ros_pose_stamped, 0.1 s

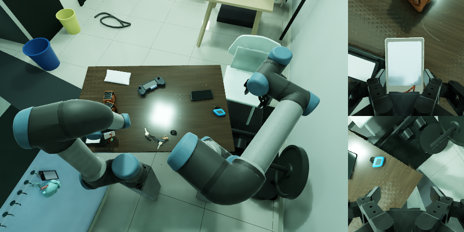R 320 -351 399, 0 -2 -100, -83 -55 1, 85. L 278 471 74, 1 0 -100, 39 -92 1, 64. Camera -196 17 1172, 47 2 -88, 3 -100 -1
right_pose: {position: {x: 0.3203, y: -0.3507, z: 0.3991}, orientation: {x: 0.881, y: -0.473, z: 0.002, w: 0.008}}
right_gripper: {position: 0.0849}
left_pose: {position: {x: 0.2777, y: 0.4707, z: 0.0742}, orientation: {x: 0.980, y: 0.201, z: 0.002, w: 0.002}}
left_gripper: {position: 0.0639}

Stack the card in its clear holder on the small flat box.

left_pose: {position: {x: 0.2675, y: 0.5047, z: 0.0712}, orientation: {x: 0.926, y: 0.379, z: 0.002, w: 0.002}}
left_gripper: {position: 0.0450}
